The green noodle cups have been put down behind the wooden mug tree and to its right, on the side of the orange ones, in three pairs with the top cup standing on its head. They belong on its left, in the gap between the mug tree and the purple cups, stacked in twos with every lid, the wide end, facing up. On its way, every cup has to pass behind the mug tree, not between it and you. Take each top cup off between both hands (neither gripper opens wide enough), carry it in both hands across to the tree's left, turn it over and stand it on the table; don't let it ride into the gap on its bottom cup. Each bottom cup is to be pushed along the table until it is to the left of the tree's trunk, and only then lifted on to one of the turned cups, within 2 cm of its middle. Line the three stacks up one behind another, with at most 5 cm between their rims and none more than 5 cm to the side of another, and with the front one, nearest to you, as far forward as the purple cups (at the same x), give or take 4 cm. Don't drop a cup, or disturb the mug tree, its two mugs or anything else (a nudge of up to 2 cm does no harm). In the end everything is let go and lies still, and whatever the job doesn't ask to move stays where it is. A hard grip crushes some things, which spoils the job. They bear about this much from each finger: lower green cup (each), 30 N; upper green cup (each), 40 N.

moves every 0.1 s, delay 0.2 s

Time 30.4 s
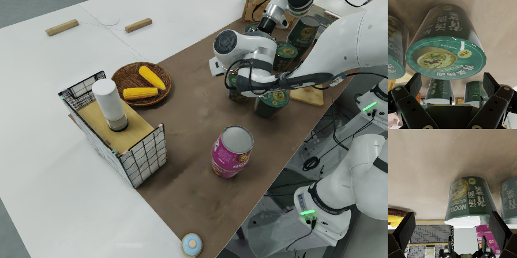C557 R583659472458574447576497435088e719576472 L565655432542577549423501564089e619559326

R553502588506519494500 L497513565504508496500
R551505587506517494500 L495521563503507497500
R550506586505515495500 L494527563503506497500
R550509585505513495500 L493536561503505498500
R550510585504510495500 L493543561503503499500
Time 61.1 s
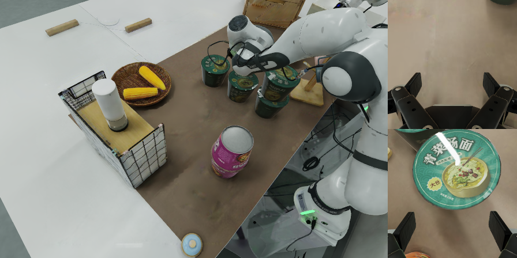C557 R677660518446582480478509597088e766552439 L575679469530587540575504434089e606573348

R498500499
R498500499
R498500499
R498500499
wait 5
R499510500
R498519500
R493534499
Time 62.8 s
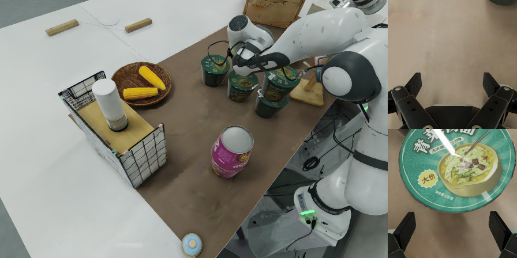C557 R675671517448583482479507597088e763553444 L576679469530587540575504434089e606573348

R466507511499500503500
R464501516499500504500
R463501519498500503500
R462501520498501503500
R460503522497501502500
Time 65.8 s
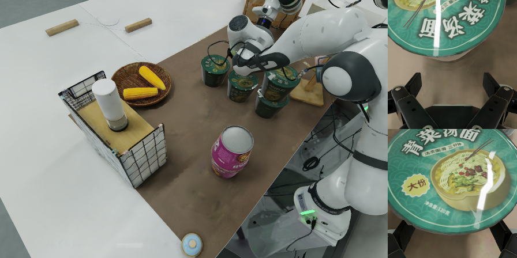C557 R588677492468570437409496542088e716592490 L576679469530587540575504434089e606573348

R496504493498497500500
R499503500 L502499501
R501504504 L503499501
R501504504 L503499501
R501504504 L502499501
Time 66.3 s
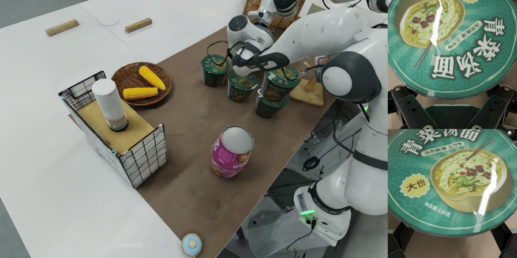C557 R585677486469570436408495539088e712595488 L575679469530587540576504435089e606573348

R501503504
R501503503
R501502503
R501501502
hold
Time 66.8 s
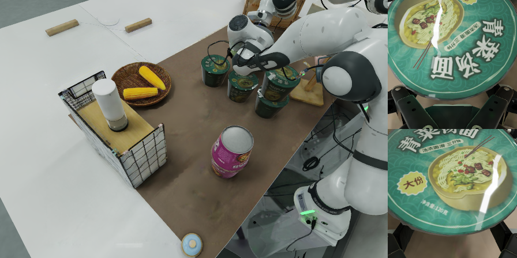C557 R585678487470569434408496538088e712597489 L575679469530587540575504434089e606573348

hold
R502499499
R502499499
R502499499
R502499499
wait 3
R500500496 L501500502
R498500493 L502500505
R496500490 L502500510
R495500488 L502500514
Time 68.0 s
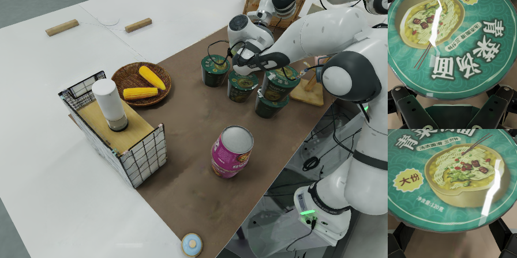C557 R584678487470569434408496538088e712598490 L576679470530587540575504434089e606573348

R495500489 L502500513
R495499490 L502500513
R495493490 L503495511
R495486490 L503489510
R494471488 L502475507
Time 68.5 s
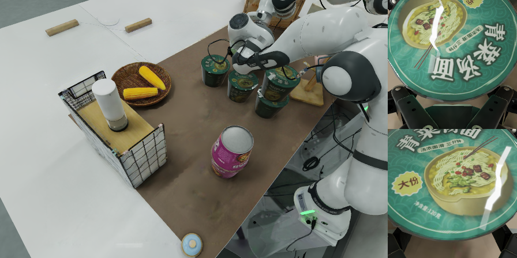C557 R584678486470569434407496537088e712597489 L575678470530587540575504434089e606573348

R493458485 L501462503
R491442475 L499447494
R489433467 L497437485501499499500
R487432455499502498500 L494436473503499497500
R485436446499503497500 L493439465504500495500
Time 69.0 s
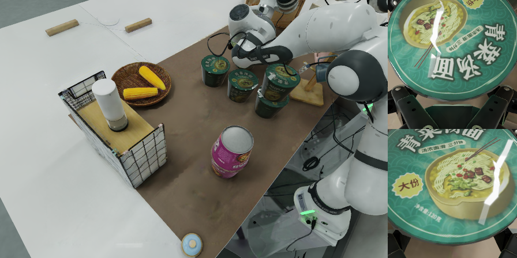C557 R583668485470569434407495537088e713594487 L574668470531587539574504433089e608570345

R483449436499503497500 L492451454506500493500
R482459429499503497500 L491462448508501492500
R481472424499504497500 L491474443510502491500
R480481422499505497500 L489482441511502491500
R479486421500506498500 L488486440512502491500
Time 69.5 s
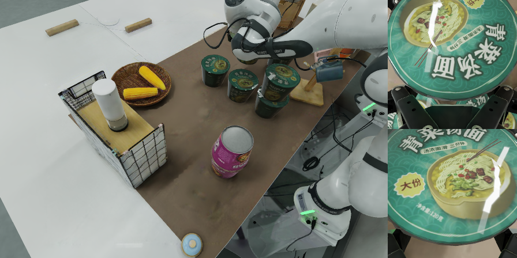C557 R578647465470570435408496538088e713586479 L569647451538583541573500432089e615562333

R480488422500506498500 L488487440513502491500
R483496433500506498500 L491494451511502492500
R486504445501505498500 L494501462510501494500
R490512465501504499500 L499508482508500496500
R494516480501504499500 L503512496506500498500
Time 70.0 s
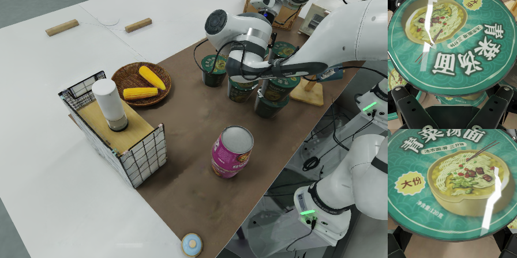C557 R571643440470570435409499541088e710585471 L562644426548574547571499430089e618558324

R495513489500504500500 L504508505505499499500
R495508493500504500500 L504503509505499500500
R493504494500504501500 L502500511505499500500
R493502495500504501500 L501498511505499500500
R493501495500504501500 L501498511505499500500
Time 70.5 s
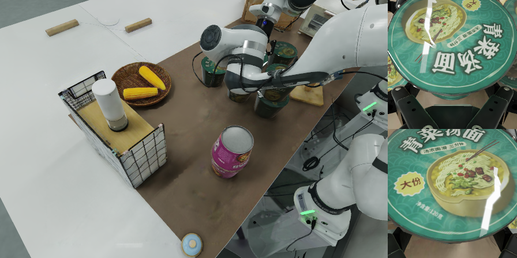C557 R571647436471571436409500541088e709585469 L562648423550573548571498429089e619558323

R493501495500503501500 L501498511505499500500
R494501494499503501500 L502498510504499500500
R495500493 L503499509
R495499493 L504499509
R496498493 L504498508
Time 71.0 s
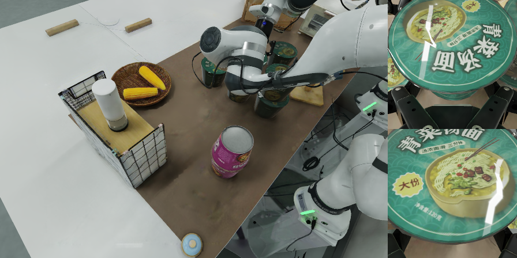C557 R570648437469571437410499543088e709585469 L562648423549572550571501429089e619558323

R496498493 L504498508
R496498492 L504498508
R496498492 L504499508
R496497492 L504499508
R496497492 L504499508
R496497492 L504499508
R496497492 L504499508
R496501492 L504502508
R496504492 L504506508
R496509492 L504511508
R496512493 L504514508
R495512493 L504515509
R494511494 L504514509
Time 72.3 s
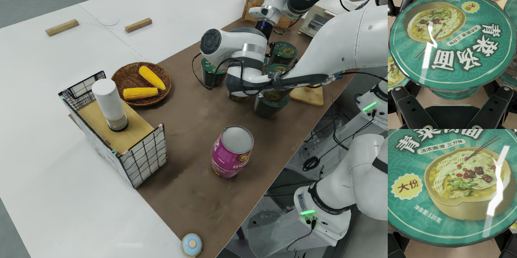C557 R571650437469572437410499543088e709585469 L562650423549572550571501430089e618558323

R494508494 L503511510
R494505494 L503508510
R497501502 L497505504
R501500509 L492503498
R507496520 L483499489
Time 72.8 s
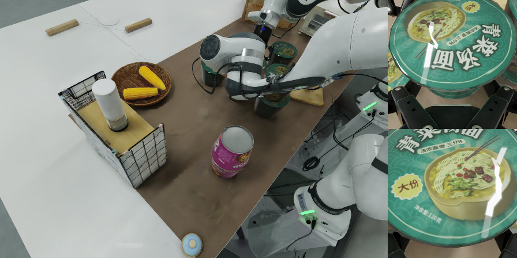C557 R571653437469572438410500544088e709585470 L562653423549571550571501430089e617558323

R512492530 L474495480
R520480536499502502500 L470477477500501500500
R527469537499503501500 L470461477500503500500
R538462534499509500500 L477447486496512503500
R548460532499513500500 L484439493492520507500
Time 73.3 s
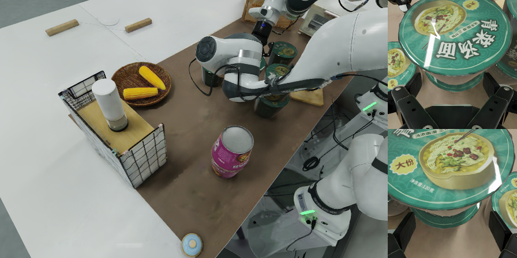C557 R572652444466571438411499546088e712583471 L558649420549570552572502430089e617558323

R561467537499517499500 L501442515489525510500
R571475544500520499500 L513448535488527510500
R576485548501518499500 L525466553488525509500
R576492549502516499500 L531481563488522507500
R573497547503513500500 L531497567489518506500
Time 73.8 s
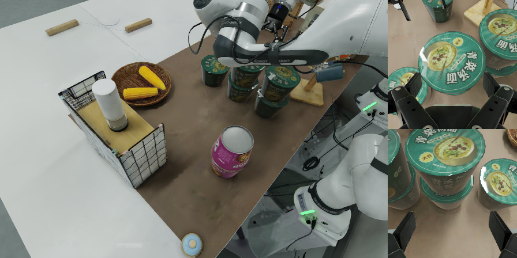C557 R587637459455568442422501563088e729568469 L563624427553578533548505412089e615560326

R569499544502511500500 L529506567490515505500
R568503544502510501500 L525520566491513505500
R568505544501508501500 L521530566492512504500
R569511542500506501500 L512548561493511504500
R568514540500504501500 L504562557493509504500
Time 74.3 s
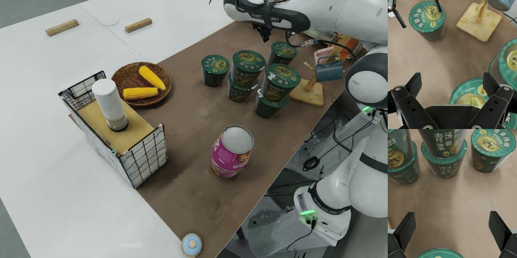C557 R610639478447570452433501574088e746557460 L583624453553583515526501403089e608569341

R562519535 L491576546494506504500
R556521531 L481585539495504504500
R548523525499499503500 L470590528496502504500
R542523522498499504500 L463591520497501504500
R533520516498498504500 L460584511499501504500
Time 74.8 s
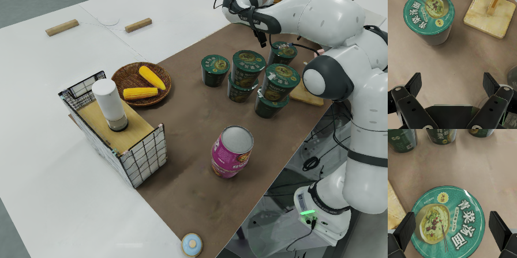C557 R632651494446572456437501578088e753555455 L588649470553585504515495401089e601584358

R526516513498498504500 L460576506499501504500
R517509508498498504500 L464558502499501505500
R510505505498498504500 L469544500499501505500
R503499501498498504500 L474527500500501505500
R498495500498498505500 L478516499500501506500
